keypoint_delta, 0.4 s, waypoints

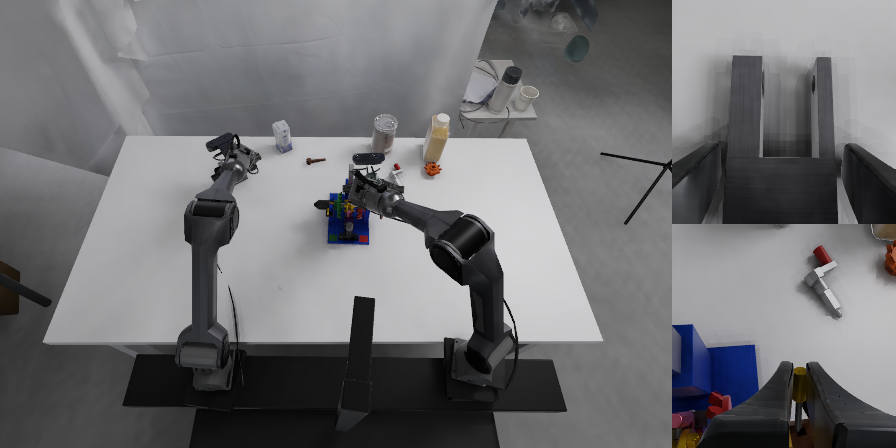R 129 813 619, 26 75 61, 96 -20 -17, 8. L -308 907 749, -32 83 45, 81 0 58, 67. Camera 927, 1 85 52, 100 -2 0

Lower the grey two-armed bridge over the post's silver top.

R501503503510502494494505497 L500499501496502496504501500
